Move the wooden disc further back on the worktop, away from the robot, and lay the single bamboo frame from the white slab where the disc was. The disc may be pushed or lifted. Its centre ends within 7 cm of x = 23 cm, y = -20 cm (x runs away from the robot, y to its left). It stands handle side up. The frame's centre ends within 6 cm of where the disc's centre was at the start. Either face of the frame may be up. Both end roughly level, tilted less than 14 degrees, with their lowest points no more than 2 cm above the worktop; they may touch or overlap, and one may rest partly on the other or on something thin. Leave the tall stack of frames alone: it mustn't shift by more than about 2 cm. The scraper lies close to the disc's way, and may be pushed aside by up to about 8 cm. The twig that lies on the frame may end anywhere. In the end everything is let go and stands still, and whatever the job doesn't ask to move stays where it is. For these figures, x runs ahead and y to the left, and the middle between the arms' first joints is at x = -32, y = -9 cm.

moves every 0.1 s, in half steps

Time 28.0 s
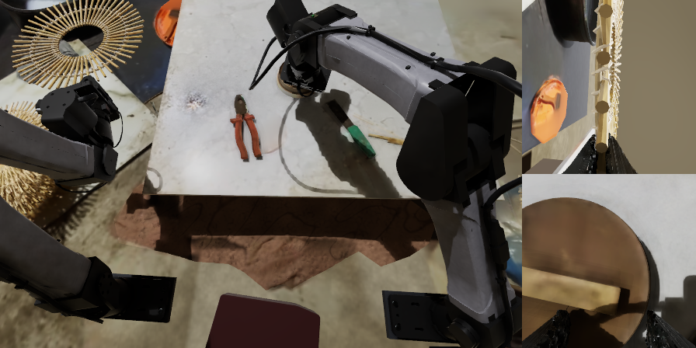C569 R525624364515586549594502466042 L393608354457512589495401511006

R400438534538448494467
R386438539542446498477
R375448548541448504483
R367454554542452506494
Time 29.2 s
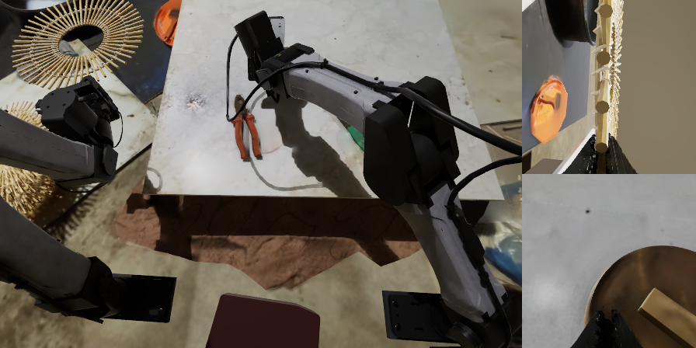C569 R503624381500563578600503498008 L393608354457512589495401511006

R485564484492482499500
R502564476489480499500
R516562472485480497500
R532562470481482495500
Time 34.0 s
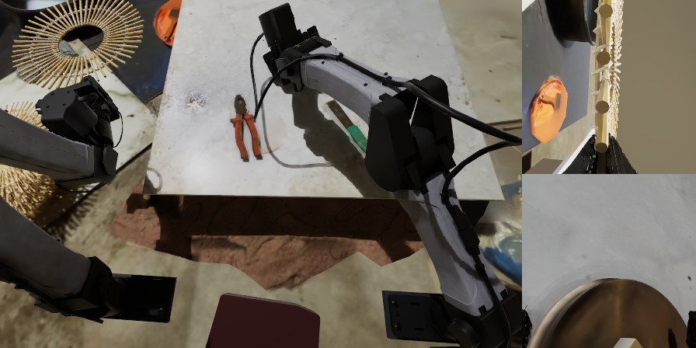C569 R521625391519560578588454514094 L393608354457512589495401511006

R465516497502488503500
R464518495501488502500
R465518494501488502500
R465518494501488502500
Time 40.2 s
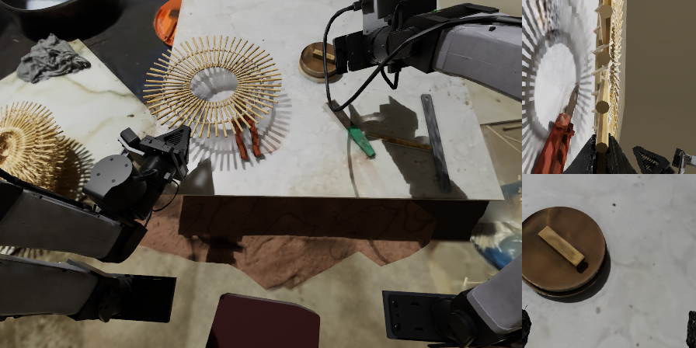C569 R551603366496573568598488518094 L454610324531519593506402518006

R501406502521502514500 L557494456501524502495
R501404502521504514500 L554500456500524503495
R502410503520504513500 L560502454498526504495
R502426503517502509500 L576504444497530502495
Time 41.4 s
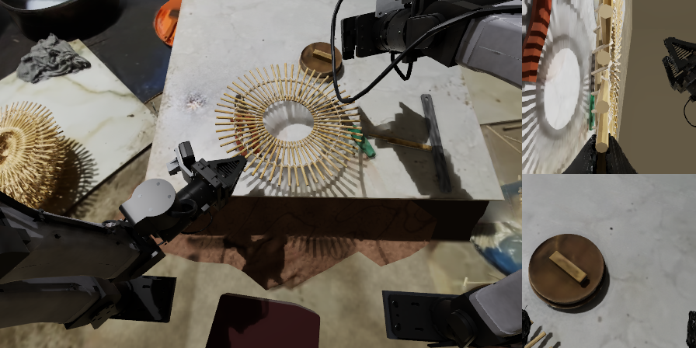C569 R551592366493567574599493515094 L485610306565520573514402515006

R499492506 L571520458494526505495
R499492506 L562540465489522509495
R499494506 L541556474489516511495
R500496503 L527556482489512511495
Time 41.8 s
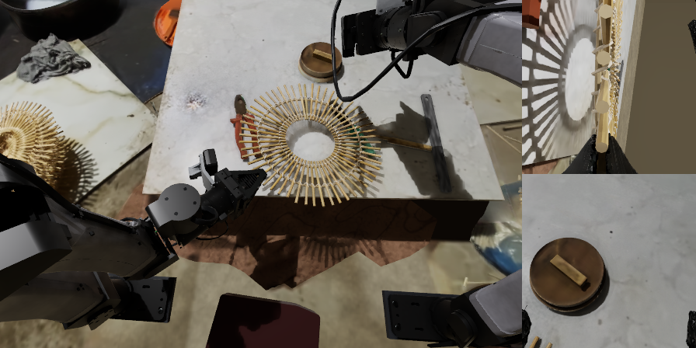C569 R551591366493566574599493515094 L494616302571527565521404517006

L515534491490508510519
L512518493490506510519
L505536486480506520515
L501552484475506529500
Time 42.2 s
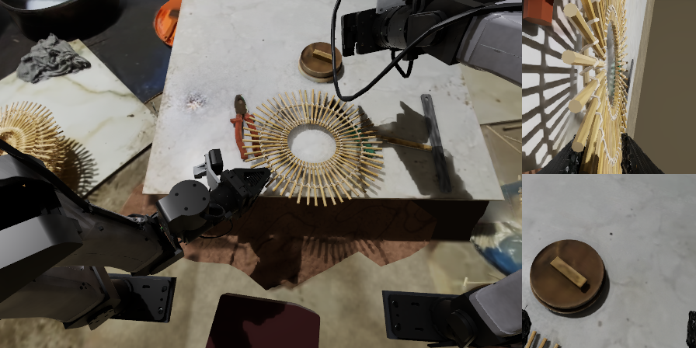C569 R551591366493566575599493515094 L495618303570532564524405520024

L498562484470506536506
L495574481463504541506
L491570479465504540506
L489562479468504534500
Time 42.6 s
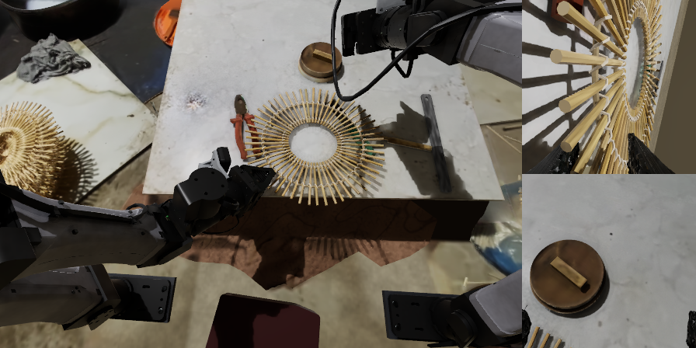C569 R551591366493566575599493515094 L497623303565547559537412530032

L476550468474504528500
L465538461479504521500
L453526453481502517500
L443526445482502516500
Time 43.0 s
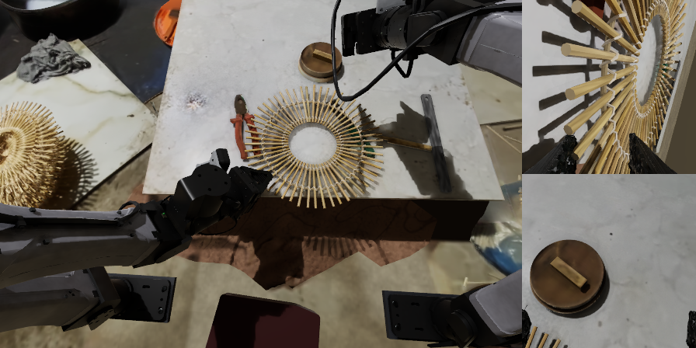C569 R551591366493566575599493515094 L495624302563553557542415533033

L438518442480502520500
L442506444479502521500
L452490454479502521500
L460494458477502523500
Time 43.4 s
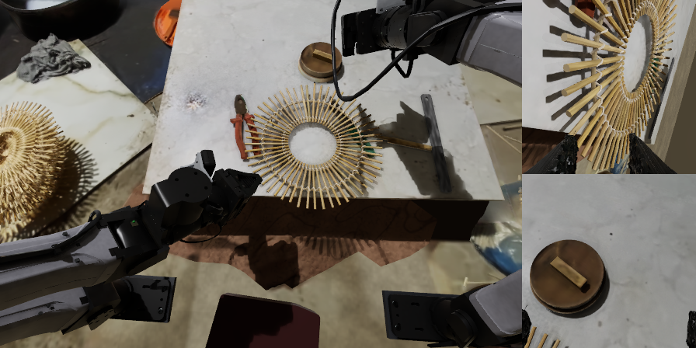C569 R551591367493566575599493515094 L489616297562554556542416534033

L469502466478502524500
L474504469479502521500
L475516471480502520500
L478516471482502516500
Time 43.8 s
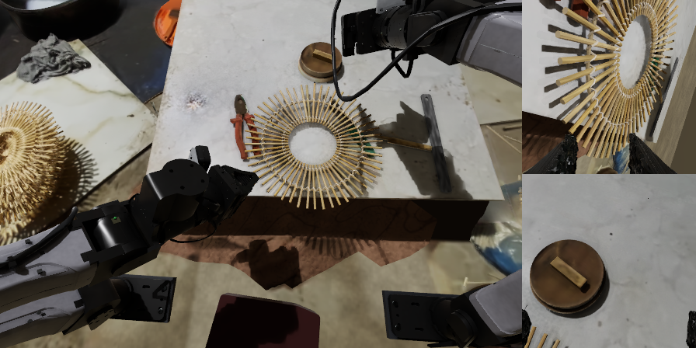C569 R551591367493566575599493515094 L488612296560559554546419537033

L481512475484502515500
L485504477487502513500
L486498478487502510500
L486498478487502510500
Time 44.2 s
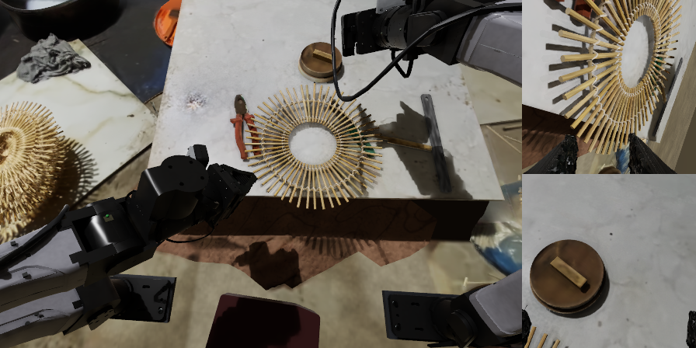C569 R551591367493566575599493515094 L487611296558561553548421538033

L486500478487502510500
L487502480487502510500
L487506480489502509500
L487512480489502509500
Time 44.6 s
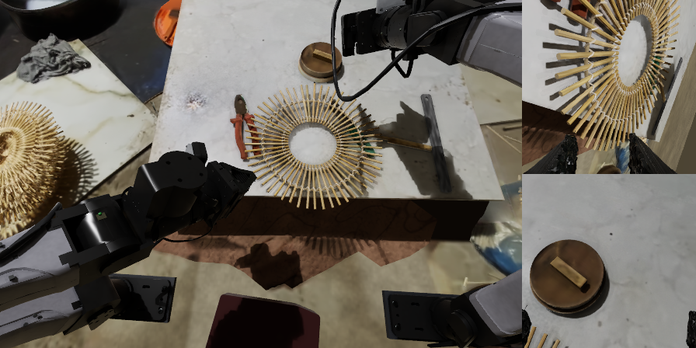C569 R551591367493566575599493515094 L487609295558563553549422539033

L489512479489502509500
L490512480490502507500
L491510482490502507500
L491510482492502506500
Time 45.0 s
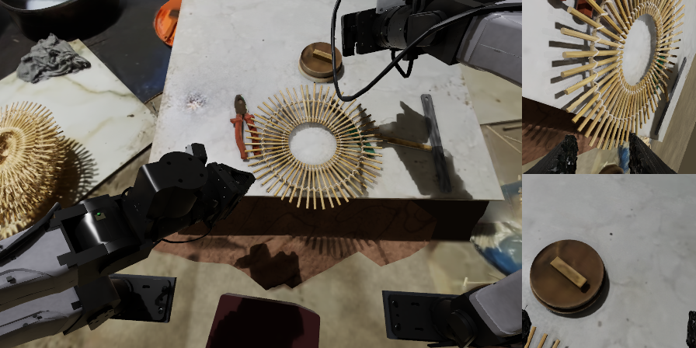C569 R551591367493566575599493515094 L486609295557564552550423540033

L491510485492502506500
L493510488494502505500
L494508492495500504500
L496506495
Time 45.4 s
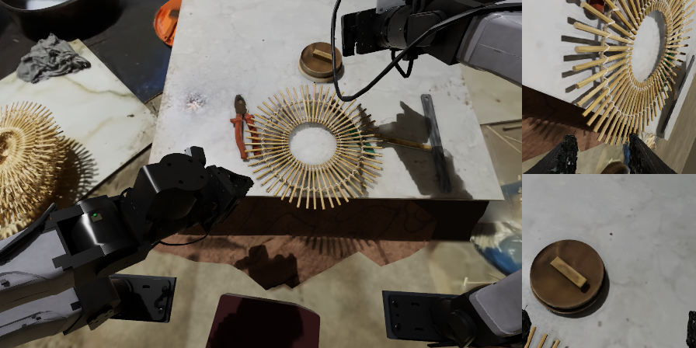C569 R551591367493566575599493515094 L485610293556567549552425542033

hold
hold
hold
hold
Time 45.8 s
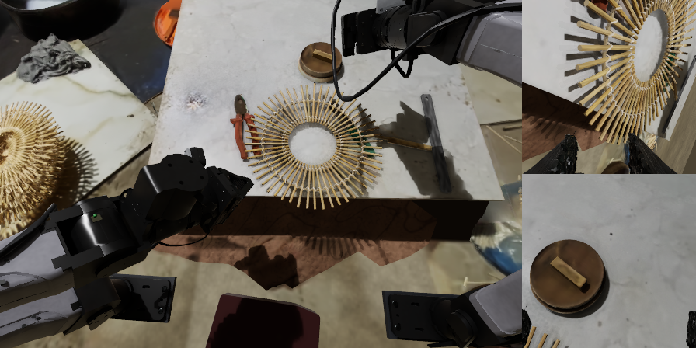C569 R551591367493566575599493515094 L485610293556567549552426542033

hold
hold
hold
hold
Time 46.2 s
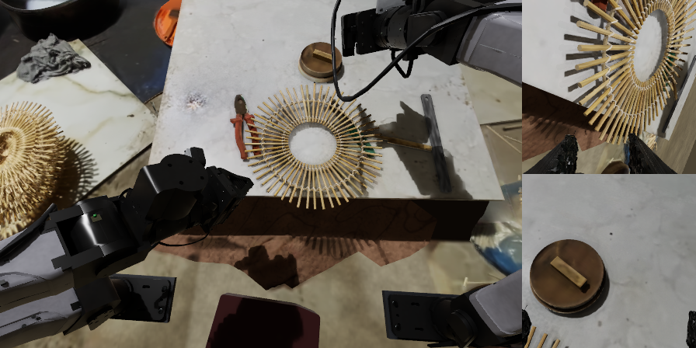C569 R551591366493566575599493515094 L485610293556567549552426542033

hold
hold
hold
hold
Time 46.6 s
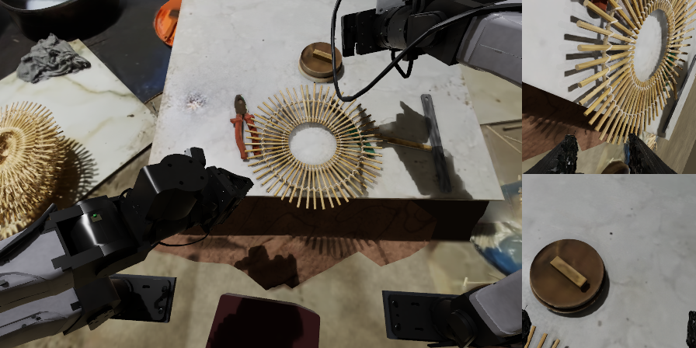C569 R551591366493566575599493515094 L485610293556567549552426542033

done
